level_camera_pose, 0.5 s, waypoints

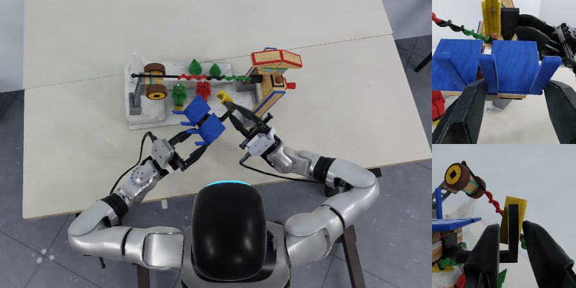R 42 814 344, -75 -34 57, 65 -56 51, 21. L -45 859 290, 80 -12 59, 58 -11 -81, 47. Camera 1013, 0 95 31, 100 0 0
R510704336425466557565444551021 L489715323580488559558489419047

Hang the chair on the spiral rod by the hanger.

R509703337425467558565443550021 L489715323580489559558490419034
